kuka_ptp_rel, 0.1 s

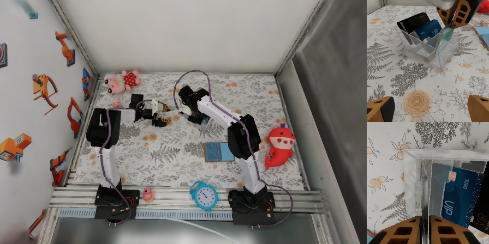R joints 37 124 106 -66 14 -30, 383 -73 82, 22 -13 -97, 88 -41 25, 5. L joints -9 123 68 2 69 51, 411 88 64, 9 -96 -27, -100 -10 2, 66. Camera -118 -12 946, 48 2 -87, 2 -100 -1

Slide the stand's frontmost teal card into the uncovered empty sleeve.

R: PTP_REL {A1 0.01, A2 0.18, A3 0.12, A4 -0.09, A5 -0.05, A6 0.00}
R: GRIP(1.7)
L: GRIP(66.2)
